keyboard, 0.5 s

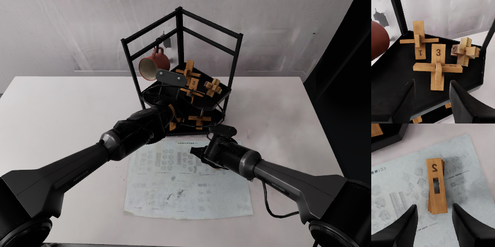R 100 638 301, 15 91 38, 95 -3 -31, 41. L -17 467 426, 30 48 83, 93 3 -35, 40. Camera 715, -1 82 57, 100 1 0

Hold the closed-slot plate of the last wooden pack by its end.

R> d1 f1 x1 L> a4 r10 s29 k23 q14 l2
